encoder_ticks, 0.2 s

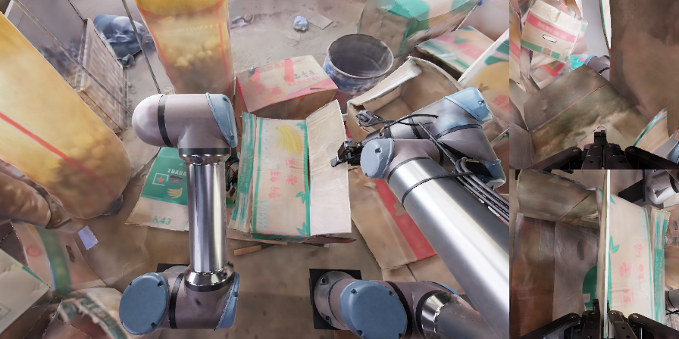R joints -90 -79 -128 -62 125 3, 374 -229 380, 1 58 -82, 3 82 58, 5. L joints -88 -150 -96 -129 57 312, 297 -16 171, -79 -57 20, -19 55 82, 0. Camera 82 0 945, 42 3 -91, 3 -100 -1
1026,1145,597,1337,3472,2082,5,1047,346,953,586,2695,5599,0

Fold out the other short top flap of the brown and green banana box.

1026,1145,597,1337,3472,2082,0,1039,361,942,584,2695,5605,0
